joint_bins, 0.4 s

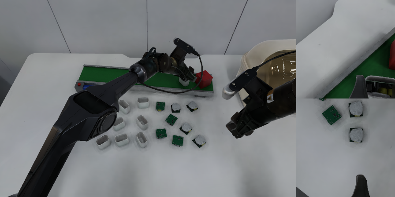R joints 25 68 -55 0 63 -15, 229 -204 237, 23 17 -96, 64 -77 2, 53. L joints -37 147 -129 -18 29 24, 522 -118 125, 51 -56 -66, -74 -67 0, 56. Camera -13 33 677, 58 0 -82, -1 -100 0

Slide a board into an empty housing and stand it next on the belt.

139 179 97 127 129 109 137 131 90 204 168 85 109 159
